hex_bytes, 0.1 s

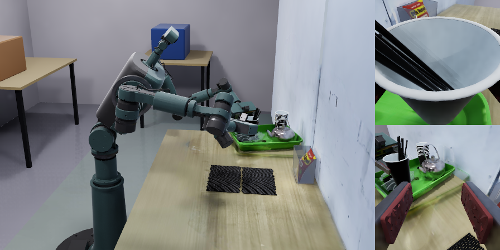R 284 662 1804, 61 26 75, 77 1 -63, 40. L 324 735 2053, 34 35 -87, -93 0 -36, 67. Base. Camera 881, 0 34 94, 100 0 0

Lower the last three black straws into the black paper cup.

80080080080080080088B7F17EF7CA8097FE8003A9800800809
